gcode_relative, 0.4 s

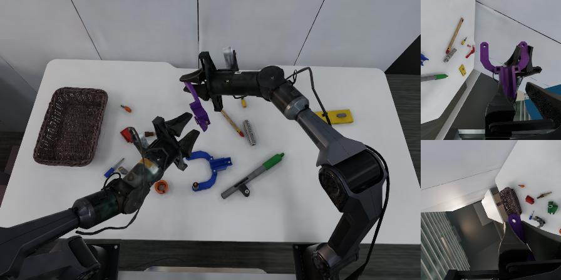R 419 55 316, 27 89 -36, -37 -25 -89, 24. L 296 47 310, 80 -59 -12, 34 28 90, 51. Camera -9 15 903, 41 -3 -91, -1 -100 3

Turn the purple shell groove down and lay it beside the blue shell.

T1 G91 G1 X0.0 Y0.0 Z0.0 A0.0 B0.0 C0.0 S0.0
T2 G91 G1 X-1.6 Y1.4 Z0.7 A0.0 B0.0 C0.0 S50.5
